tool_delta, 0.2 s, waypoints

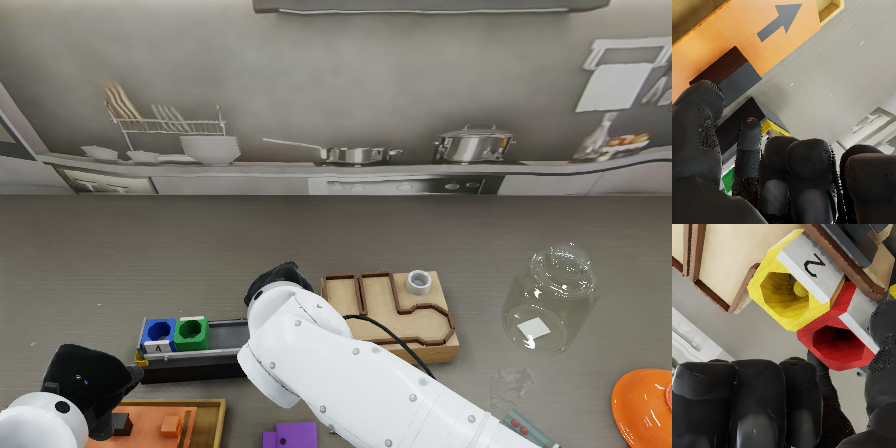R -74 602 433, 0 100 0, 13 0 -99, 40, tips -26 -124 179, -27 -183 179, -13 -137 112, 2 -131 102, 13 -132 90. L -274 594 294, 1 100 6, -5 -6 100, 31, tips -1 130 183, -3 176 182, 2 139 117, 13 138 107, 27 128 86. Camera 682, 1 68 73, 100 -1 0

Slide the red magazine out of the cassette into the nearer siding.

R522502501500500500460t500500500 L500500500500500500504t501501500i500500500
